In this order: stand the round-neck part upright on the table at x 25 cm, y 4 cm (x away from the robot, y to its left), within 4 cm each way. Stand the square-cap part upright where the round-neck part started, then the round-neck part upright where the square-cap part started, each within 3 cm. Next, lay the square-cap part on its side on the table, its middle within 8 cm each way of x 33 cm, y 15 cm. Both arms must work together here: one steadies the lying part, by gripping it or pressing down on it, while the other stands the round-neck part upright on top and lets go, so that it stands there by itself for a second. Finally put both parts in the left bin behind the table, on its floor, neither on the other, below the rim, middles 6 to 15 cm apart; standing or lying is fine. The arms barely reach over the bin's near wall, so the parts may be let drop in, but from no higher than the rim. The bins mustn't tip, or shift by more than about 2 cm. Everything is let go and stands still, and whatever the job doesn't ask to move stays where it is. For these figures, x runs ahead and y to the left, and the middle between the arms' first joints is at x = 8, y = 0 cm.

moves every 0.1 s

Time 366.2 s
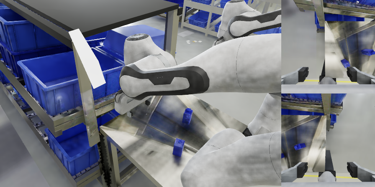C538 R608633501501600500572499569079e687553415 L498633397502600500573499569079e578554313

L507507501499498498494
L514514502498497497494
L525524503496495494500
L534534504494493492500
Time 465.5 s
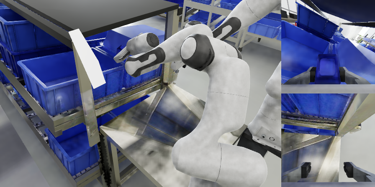C538 R559661516490599509567500574066e646549454 L473633520446552566562471573041e556577402

R498501501 L466513517490498507490
R498501501 L464517514489498506490
R498501501 L457522512488497507490
R498500501 L460517510490497506490
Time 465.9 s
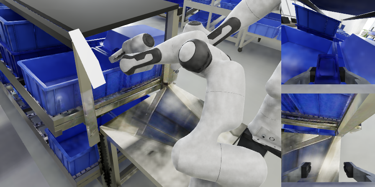C538 R559661516490599509567500574066e646549454 L463639524441555559563487576041e555586408

L456516506489496505490
L454516504487495504490
L453514502486494503490
L449510496484492502490
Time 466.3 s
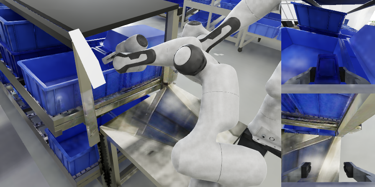C538 R558661517490599509567500574066e646549454 L453645524437560549561501579041e551594412

L446508492482490500490
L452504491485491500490
L452504488483490499490
L452507484482489499490
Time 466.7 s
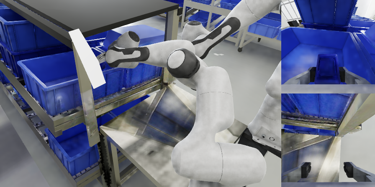C538 R558661517490599509567500574066e646549454 L441649520434568533556515581041e545600414

L460506486485490499490
L464511486485492498490
L467518486485493496490
L473526486485496492490
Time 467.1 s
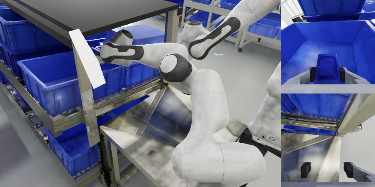C538 R558661517490599509567500574066e646549454 L433654516435574516551527581041e538605415

L477530488486499490490
L482521492490500492490
L486517493492501493490
L490513494494501494490
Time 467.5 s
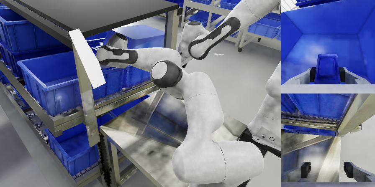C538 R558661517490599509567500574066e646549454 L431664514441581508554531578041e531611415

L492512494494500493490
L492509494495500494490
L491506495496500495490
L490503495496500496490
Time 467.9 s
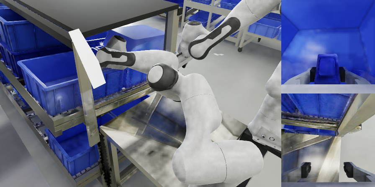C538 R558661517490599509567500574066e646549454 L431669513445583505556532576041e528614414

L491502494497500496490
L491501494497500496490
L491501494497500496490
L491500494497500496490
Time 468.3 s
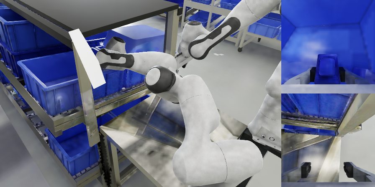C538 R558661517490599509567500574066e646549454 L432673513448585503558533575041e526616414

L491497495498499497490
L490494495
L490492496
L490491496
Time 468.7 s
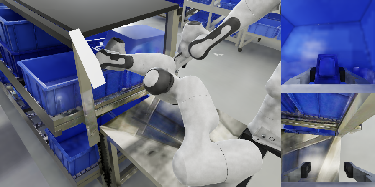C538 R558661517490599509567500574066e646549454 L431674513449586502559533574041e525618414

L491491495
L491491496
L494494497500500499527
L498496498500500499527
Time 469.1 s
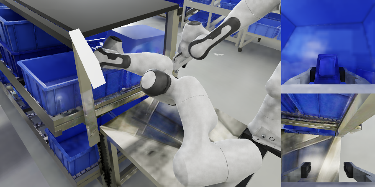C538 R558661517490599509567500574066e646549454 L429672511450586502558532575049e523618413

L501499500500500500526
L503500500499500500509
L503500500
L503500499
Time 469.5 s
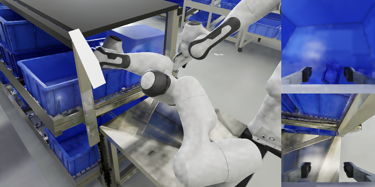C538 R558661517490599509567500574066e646549454 L429672512450587501558533574066e522618413

hold
hold
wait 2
L500500498
L500500498
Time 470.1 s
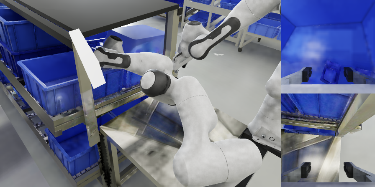C538 R558661517490599509567500574066e646549454 L429672512450587501559533574066e522618413

hold
hold
hold
hold
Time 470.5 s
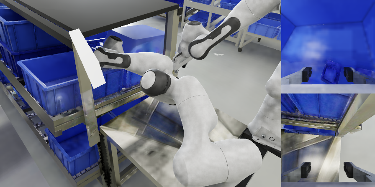C538 R558661517490599509567500574066e646549454 L429672511450587501558533574066e523618413

hold
hold
hold
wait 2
L498490503504500503500
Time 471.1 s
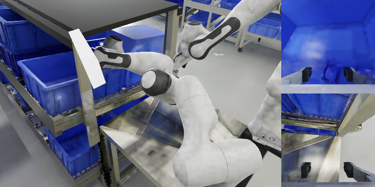C538 R558661517490599509567500574066e646549454 L429672511450587501558533574066e523617413

L497478504506499506500
L498459508511498511500
L499445510515496515500
L509444513518497515500
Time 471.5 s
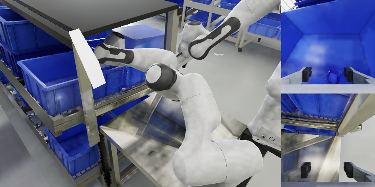C538 R558661517490599509567500574066e646549454 L428660515440579509553532578066e528612414

L517449514520498514500
L529464515522502509500
L537477516523505505500
L530490510518505502500
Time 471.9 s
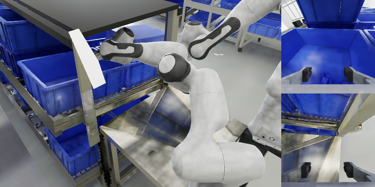C538 R558661516490599509567500574066e646549454 L434648520432569524552522582066e537603414

L532495508517505500500
L536496509519506500500
L534496509518506499500
L540494507518505497500
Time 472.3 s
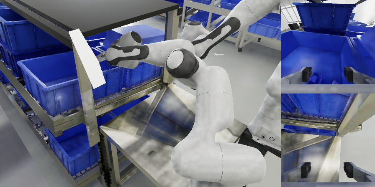C538 R558661516490599509567500574066e646549454 L445646524433561541558509581066e546598413

L543490505519505495500
L540488503518505495500
L542484498518504493500
L543481494518503491500
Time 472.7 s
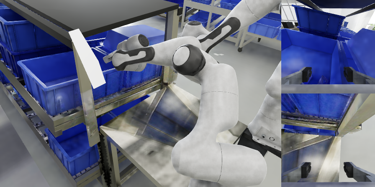C538 R558661516490599509567500574066e646549454 L457643526437556554562494578066e551592411

L544478492518502489500
L546477488518502488500
L546476485518502487500
L543478482518502488500
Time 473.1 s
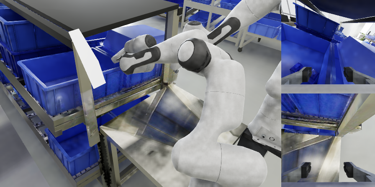C538 R558661516490599509567500574066e646549454 L470637524443551565563476574066e555582406

L539483479514502487500
L533487478509501487500
L527489479506500488500
L520489481505500489500
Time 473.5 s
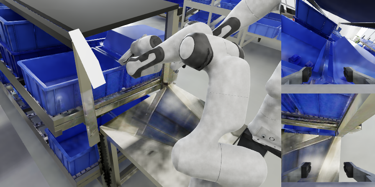C538 R558661516490599509567500574066e646549454 L480634519450552569561464571066e555573399

L516490484505500491500
L511492489504499493500
L507493491504499494500
L504494493503499495500
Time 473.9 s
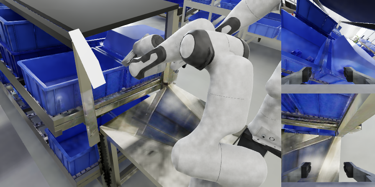C538 R558661516490599509567500574066e646549454 L485634515454555570559460570066e555568394

L504495494503499495500
L504495494503499495500
L503495494503499495500
L502495495503499495500
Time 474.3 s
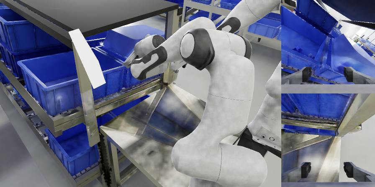C538 R558661516490599509567500574066e646549454 L487634513457557570558458570066e554566392

L500494497503498496500
L498493499503498497500
L496493501503498498500
L497494502503499498500
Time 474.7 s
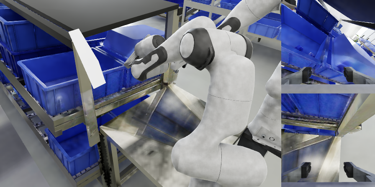C538 R558661516490599509567500574066e646549454 L488634512457557570557457570066e554565390

L497494502503499498500
L496494502503499498500
L495493502502499499500
L496494502
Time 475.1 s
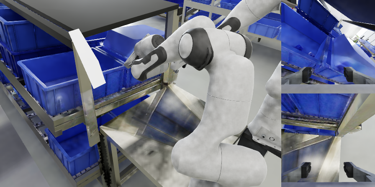C538 R558661516490599509567500574066e646549454 L487633512458557570556455570066e553565390

L497496503
L499498504
L499500504
L499500503
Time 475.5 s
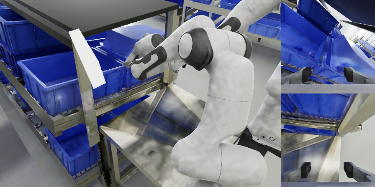C538 R558661516490599509567500574066e646549454 L487632512458557571555454570066e553565389

L499501503
L499502502
L499502502
L499502502
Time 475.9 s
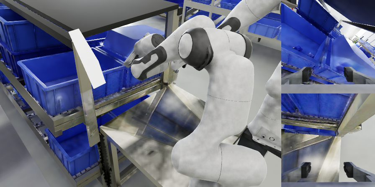C538 R558661516490599509567500574066e646549454 L487632512458556571556454569066e553565390

L499502502
L499502501
hold
hold
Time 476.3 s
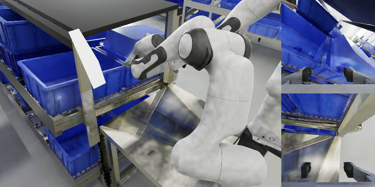C538 R558661516490599509567500574066e646549454 L487633513458557571556455569066e553565390

hold
hold
hold
hold
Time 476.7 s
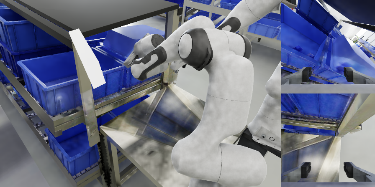C538 R558661516490599509567500574066e646549454 L487633513458556571556455570066e553565390

hold
hold
hold
hold
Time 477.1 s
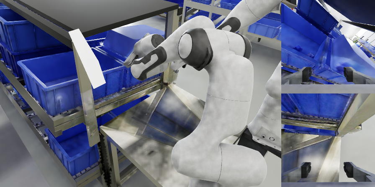C538 R558661516490599509567500574066e646549454 L487633513458556571556455570066e553565390

hold
hold
hold
hold
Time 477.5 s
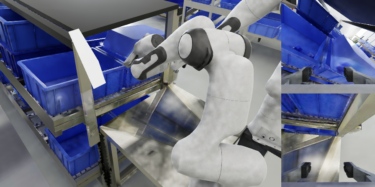C538 R558661516490599509567500574066e646549454 L487633513458556571556455570066e553565390

done
